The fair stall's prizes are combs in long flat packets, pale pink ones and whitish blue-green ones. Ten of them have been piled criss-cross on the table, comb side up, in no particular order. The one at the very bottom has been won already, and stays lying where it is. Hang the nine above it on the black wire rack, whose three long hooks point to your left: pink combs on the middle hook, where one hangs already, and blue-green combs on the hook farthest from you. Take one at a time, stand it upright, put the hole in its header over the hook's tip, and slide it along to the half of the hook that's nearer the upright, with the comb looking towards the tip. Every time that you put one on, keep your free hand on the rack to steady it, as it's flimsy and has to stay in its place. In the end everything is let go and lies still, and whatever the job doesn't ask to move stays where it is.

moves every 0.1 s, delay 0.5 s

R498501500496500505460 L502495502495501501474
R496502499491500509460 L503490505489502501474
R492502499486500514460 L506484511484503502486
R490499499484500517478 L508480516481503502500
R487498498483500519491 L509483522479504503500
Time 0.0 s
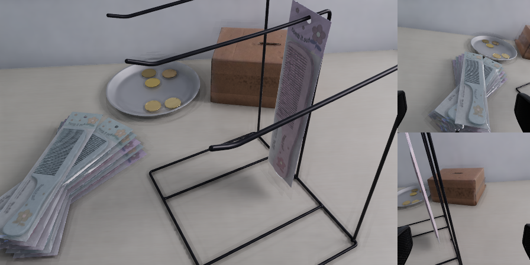C544 R557565296483519597598510515100 L421572296514529595598484491100

R487498498482501519500 L510487526478504503500
R485497498482501519500 L511493531478504504500
R484496498482500519500 L512497534478504504500
R482494498483500519500 L513503538478503504500
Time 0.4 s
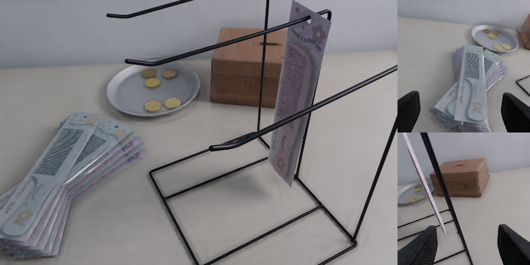C544 R556567295481527594597521514050 L421570298514542590599485491075

R481493498483500519500 L514507539478503504500
R487495499488500513500 L511507528485502503500
R487494499488500512500 L511511526486502503500
R486493499488499512500 L511517529485502504500
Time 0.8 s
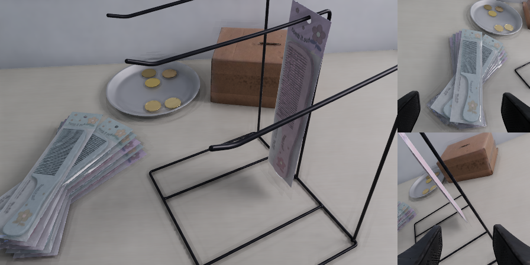C544 R551567294474540588590543508046 L424566306515563576599488491075

R486492499489500512500 L511515528487501504500
R485491499489500512500 L511520528487501504500
R484490499488499513500 L512523528486501504500
R484490499488499512500 L512524527486502504500
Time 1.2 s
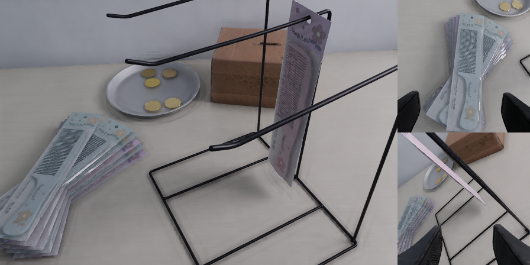C544 R545566293464548580580560499046 L428569318513580558599490490075

R483489499488498513500 L513528526486502504500
R482488499488498513500 L512531524486502505500
R482488500489498513500 L511530522487501504500
R480485500487498514500 L510530519489501504500
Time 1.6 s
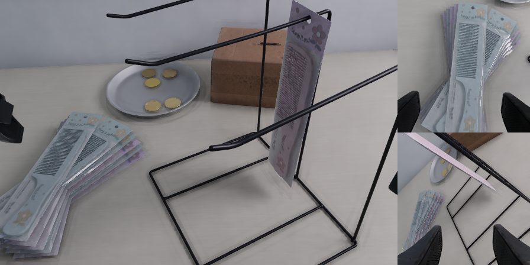C544 R541564293457552574571570491046 L431575328510589544599494490075

R478482501485498517500 L510529517490501504500
R475478500483497519500 L508520511493501503500
R475477500484496519500 L505510505496500502500
R482482501488497513500 L504502501
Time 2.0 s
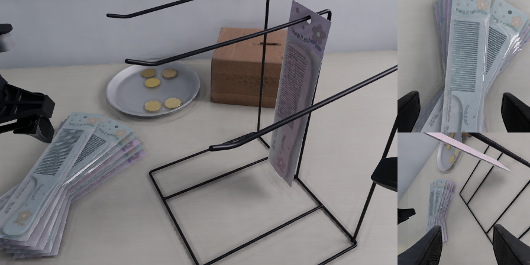C544 R536561292449555567562577484046 L434584335506595532599497489075

R485484502490498511500 L503500501
R487485502491498510500 L503500501
R487485501492498510500 L503500501
R488487501493497509500 L502500500
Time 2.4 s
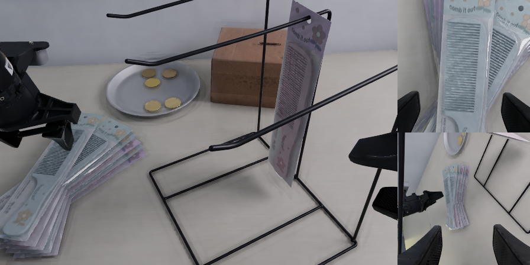C544 R529556292438554557548583472046 L436592340503598522599500488075

R492490501495498506500
R493491502495498505500
R494491502496499505500
R494490502495499506500
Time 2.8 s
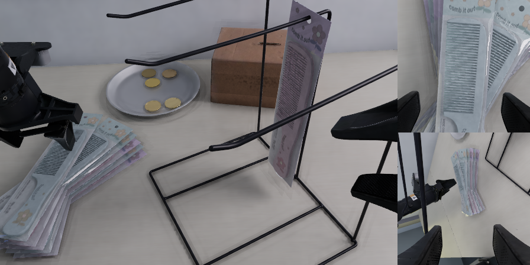C544 R524552292431552550538585464046 L437593340502598521599500488075

R493490502495499506500
R494490502496498505500
R496493502497499504500
R497495502
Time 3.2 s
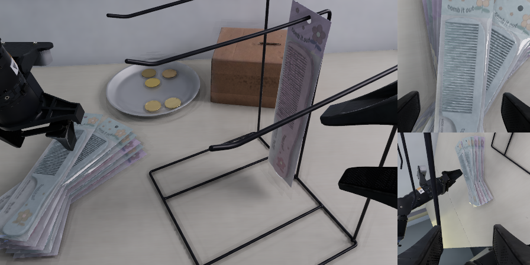C544 R521549292426550545532585459046 L437593340502598521599500488075

R499497502
R499497502
R499497502
R499497502
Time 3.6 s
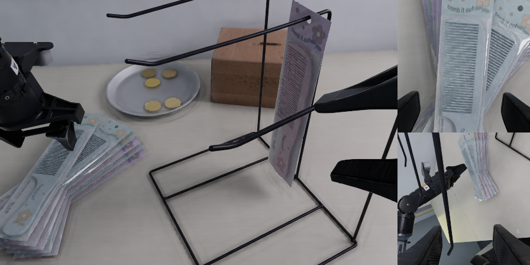C544 R520547292423547543528585456046 L437593340502598521599500488075

R499498501
hold
hold
hold
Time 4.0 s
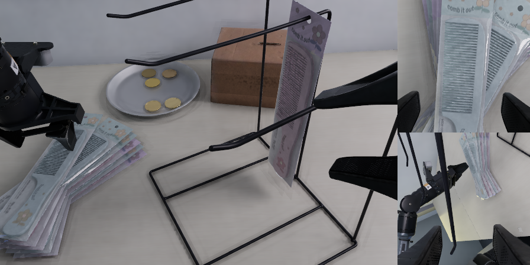C544 R519546292423547543527585456046 L437593340502598521599500488075

R497500504501500499495 L500505497494501500500
R494501507501500499495 L500510495489502501500
R491502510501500499490 L499516492484503501500
R492503512501501499490 L499518490482503501500
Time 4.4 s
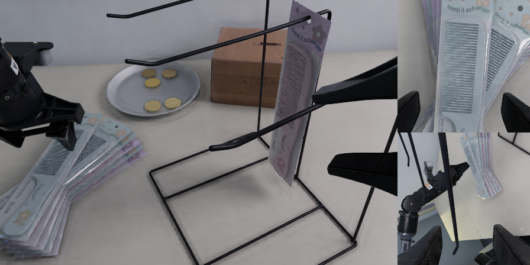C544 R519546293423547543527585455046 L437593340502598521599500488075

R495502511501501499492 L499514491485502500500
R496502509501502499490 L498512493489501500500
R497501508501502499491 L498510495491500500500
R497501507501501499495 L499510496492500500500
R498501506 L499509496493500499500
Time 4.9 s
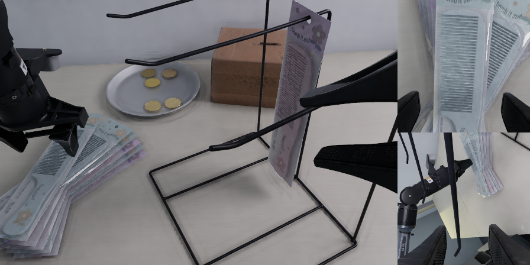C544 R517546294422547541528585455035 L438596339500599510599501486075

R499501505 L499506496495500499500
R499501505502501499495 L499506498497500499500
R499501505502501499495 L499507499
R499501505502501499495 L499506499
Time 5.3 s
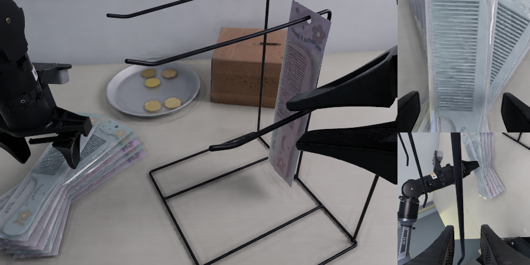C544 R515547296422547541528585455023 L437600338499600497599501484075

R500500504502501499494 L500504500
R500500503502501500495 L500503499
R500500502502501500493 L499503499499500499495
R500500502502501499494 L499502499499500499495
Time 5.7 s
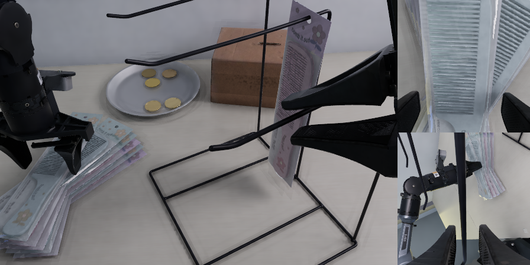C544 R514547297422547541528585455019 L437602337498600493599501484075

R501500502501501499495 L499502499500500498490
R501501501501501499495 L500501500500499499490
L500501500500499499490
L500501499500500500490
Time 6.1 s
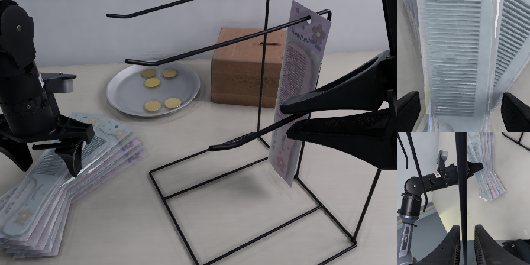C544 R514547298422547541528585455011 L437603337498600492599501484074

L500501499500500500490
R501501500500500500505 L500501499500500500495
L500501499500500500495
L500500499500500500495
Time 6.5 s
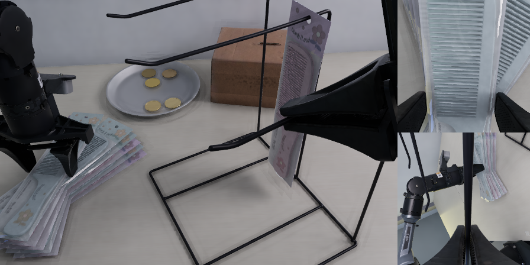C544 R514547298422547542528585456004 L437604337499600491599500483062

L500489500504501500505
L500478500509502500500
L500465500516503501500
L500457503522505502500
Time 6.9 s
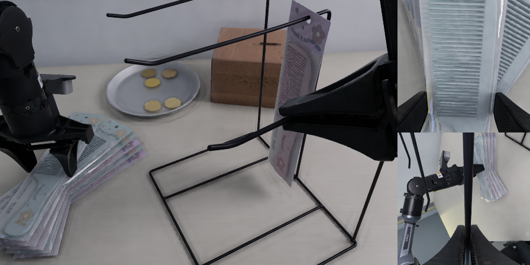C544 R514547298422547542527585456004 L437604337499600491599500484060

L502457503525508503500
L502460503525508503500
L503464503525509503500
L503466503525509502500
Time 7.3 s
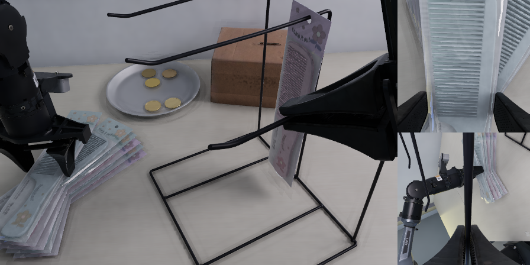C544 R514547298422547542527585456004 L437600335500600498599500483060

L504468502526510502500
L504470502526511501500
L505472502526512501500
L506472502526512500500
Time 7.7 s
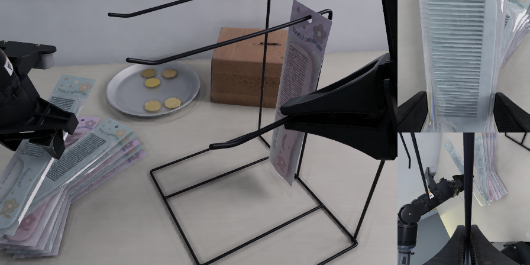C544 R514547298422547542527586456004 L437589335499598520597506477060

L507473502525513499500
L508473501525513498500
L510475501525514497500
L510476500524514496500
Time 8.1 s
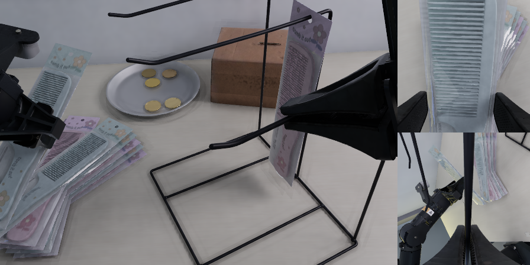C544 R514547298422547542527586456004 L437581334501590544594515469060

L511477500523515494500
L511477499523516494500
L513478498521518492500
L515480497519520492500
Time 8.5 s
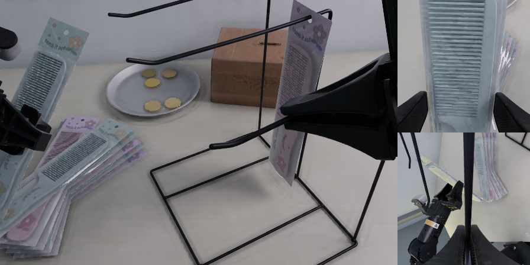C544 R514547298422547542527586456004 L438575333509576564589523461060

L519484496514522489500
L522488495510524488500
L522494496504523486500
L522500496499523486500
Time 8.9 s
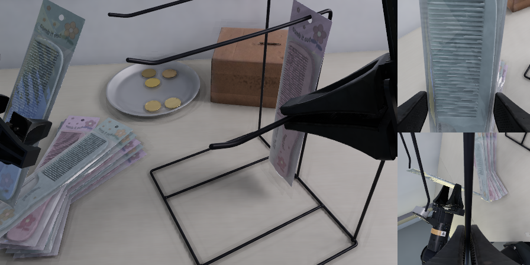C544 R514547298422547542527586456004 L441571332524559577585526454060

L522505498495523487500
L521504501494522487500
L515500502496515491500
L512500503496512493500
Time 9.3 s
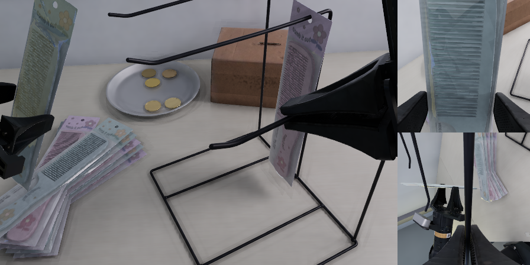C544 R514547298422547542527586456004 L445567331547543577575526440060

L510501505497510494500
L510502506497510494500
L507501505498508496500
L507500505498506497500
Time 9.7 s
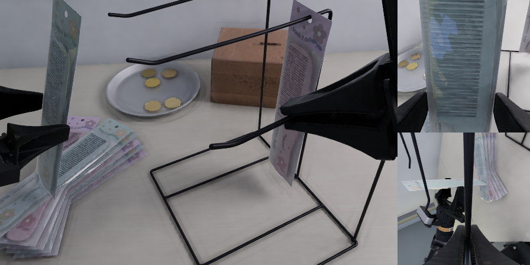C544 R514547298422547542527586456004 L451570330569539561562512423060

L507499505499504498500
L508499506500503498500
L508499506500503499500
L508498505501503499500
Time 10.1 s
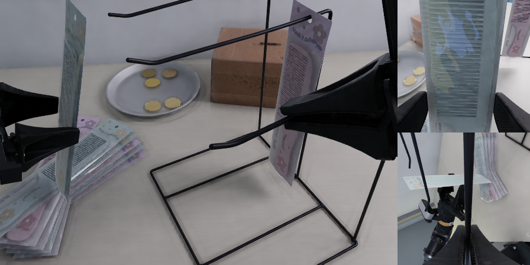C544 R514547298422547542527586456004 L454572330577537551554504416060

L505496505
L504495504
L503495504
L503495503
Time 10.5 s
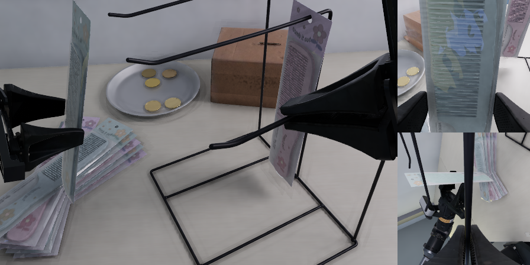C544 R514547298422547542527586456004 L456574331580537548551501414060

L503495503
L503496503
L502498502
hold
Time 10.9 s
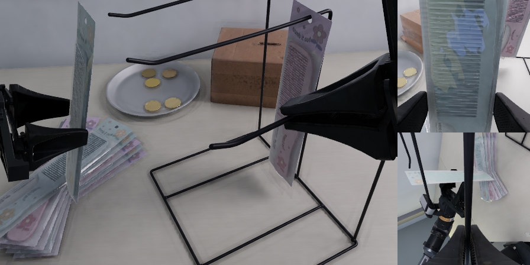C544 R514547298422547542527586456004 L456574332580537547550500414060

hold
hold
L503499502
L505499504
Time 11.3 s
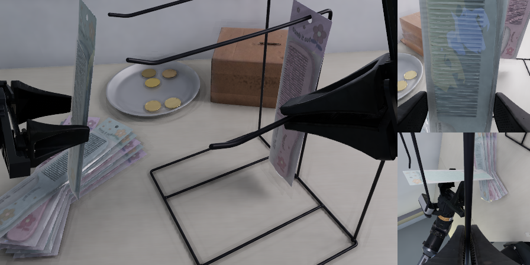C544 R514547298422547542527586456004 L457573332581536547550501413060

L505500505
L505502505
L505504506
L503505505
L502505504
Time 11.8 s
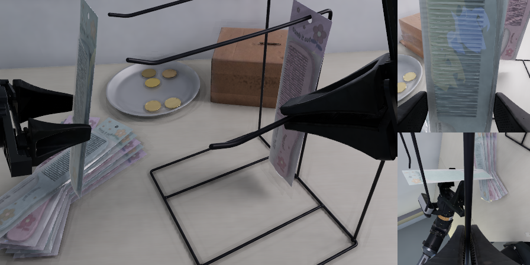C544 R514547298422547542527586456004 L458572333582535546549501413060

L501505504
L500504503
L500504503
L499503503
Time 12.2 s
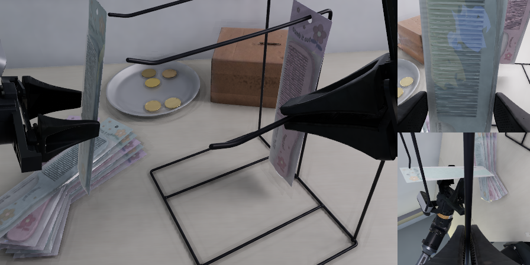C544 R514547298422547542527586456004 L461572334582534546548501412060

L498503502
L498503502
L498503502
L498502501
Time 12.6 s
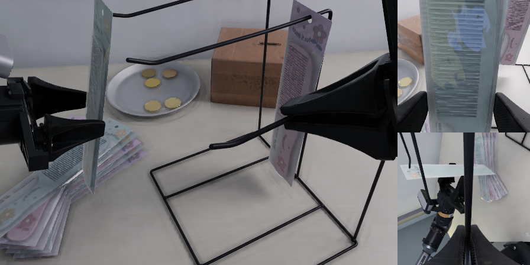C544 R514547298422547542527586456004 L462573334582534546549500413060

L499501501
hold
hold
hold
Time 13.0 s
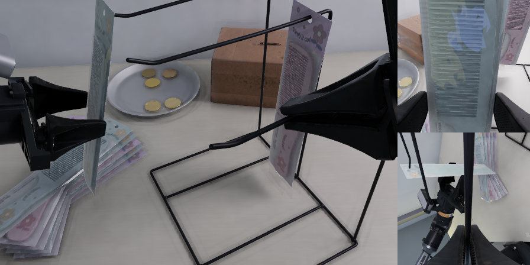C544 R514547298422547542527586456004 L462573335582535546549500413060

L501500500
L503501501
L504501501
L504501502
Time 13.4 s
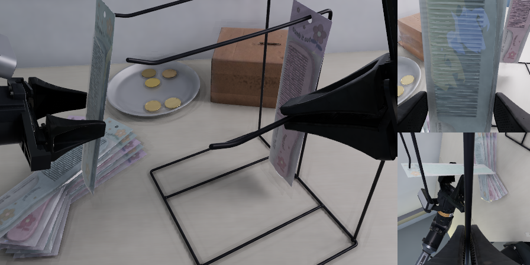C544 R514547298422547542527586456004 L461574335581536547550501413060

L504502502
L504502503
L505502503
L506502504
L504502503
L502502502
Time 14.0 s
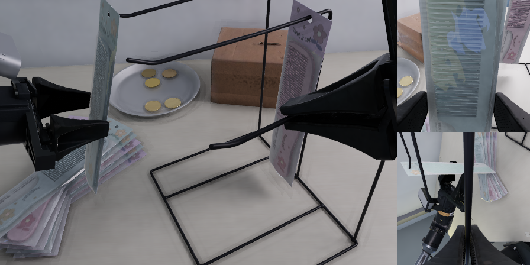C544 R514547298422547542527586456004 L463574335581536546549501413060

L500501501
hold
hold
L504502502500500499500
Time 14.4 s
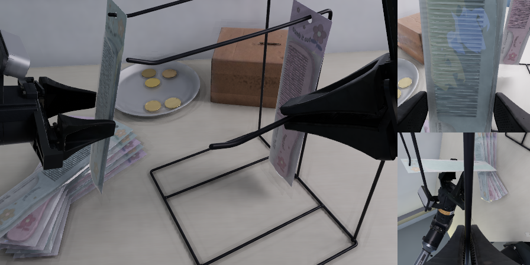C544 R514547298422547542527586456004 L464575336581536546549501413060

L508503504500500498500
L512503506501501497500
L514502508502501496500
L517500509503501496500
L519499509503501495500
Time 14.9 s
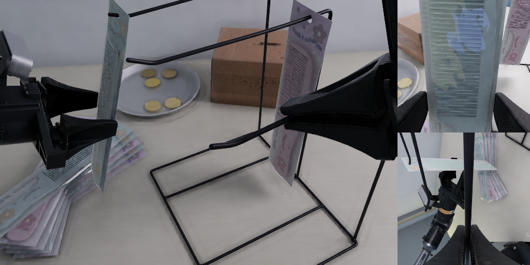C544 R514547298422547542527586456004 L465575336581536546549501413060

L525499512503501494500
L531498514503502493500
L536497517504502492500
L538497518504502492500
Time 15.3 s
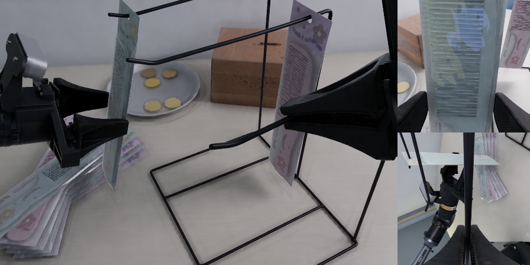C544 R514547298422547542527586456004 L468576339582533547549500413060

L532497515504502493500
L532496516504501493500
L535495517504502492500
L531495515503502493500
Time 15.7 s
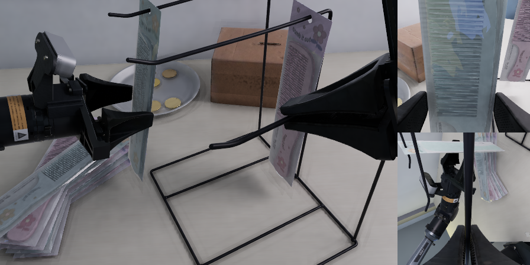C544 R514547298422547542527586456004 L478577344585526546548500412060

L532495515503502493500
L534494516503501493500
L531494514503501494500
L528494513502501494500
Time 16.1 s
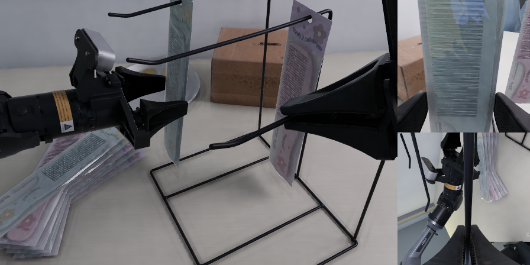C544 R514547298422547542527586456004 L488577349587520546547501412061

L523495511502501496500
L520495510502501497500
L517496509501501497500
L514497507
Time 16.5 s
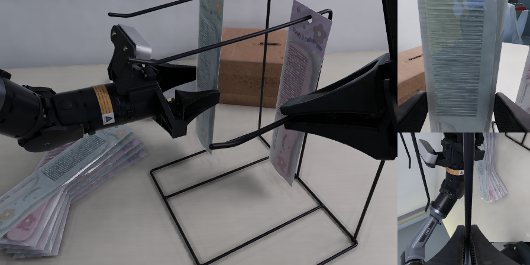C544 R514547298422547542527586456004 L499577354588512545545501411061

L511497506
L509497504
L508496504
L508496504500501498500
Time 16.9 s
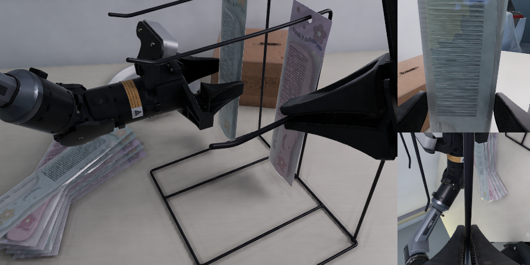C544 R514547298422547542527586456004 L507576358589508544544502410061

L508497504
L507497503
L504497501
L502497500
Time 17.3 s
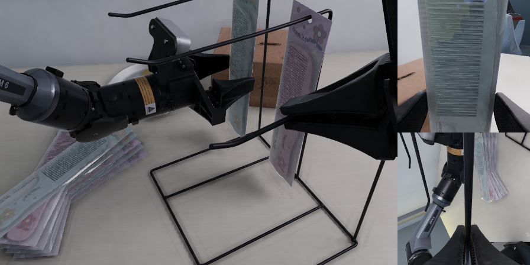C544 R514547298422547542527586456004 L511576360590507544544502410061

L501497500
L500497500
L500497499
L500497499
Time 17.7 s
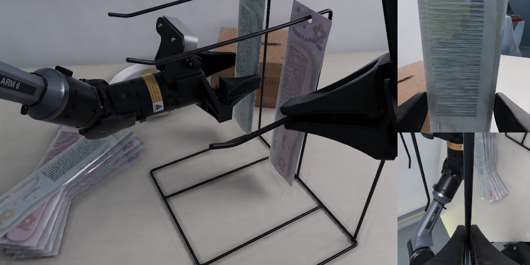C544 R514547298422547542527586456004 L514576361590506543543502410061

L500497500
L500497500
L500498500
L500498500
L500498500
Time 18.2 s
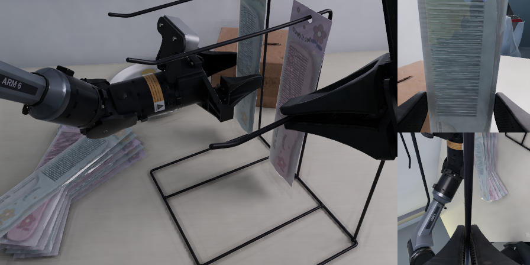C544 R514547298422547542527586456004 L514576361590505543543501410061

L500498500
L500498500
L500498500
hold
L500498500500500500514
L500498500500500500514
L487501493497498502509
L473504486495496504500
L473507487494496504500
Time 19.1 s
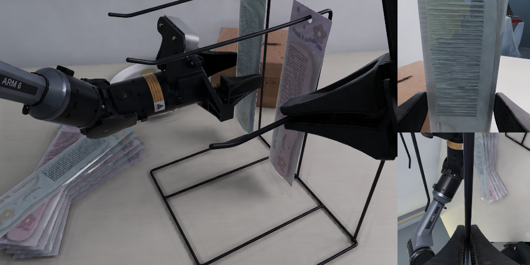C544 R514547298422547542527586456004 L514576361590505543543501410061

L467510488494494505500
L463512487493493506500
L457513484492491507500
L468511490494493506500
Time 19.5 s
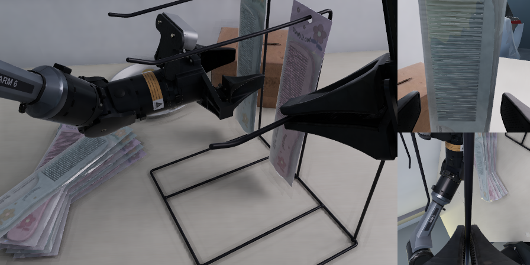C544 R514547298422547542527586456004 L513574359590506543543500410073

L467511490495492506500
L463512488495491508500
L457514484494489509500
L466512489495491508500
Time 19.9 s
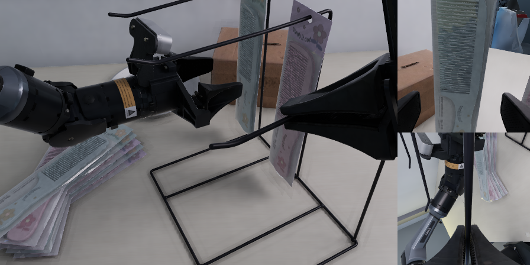C544 R514547298422547542527586456004 L503574354587512547548495412073

L465513490495491509500
L461513488496489510500
L456514486495488512500
L454515486495487514500
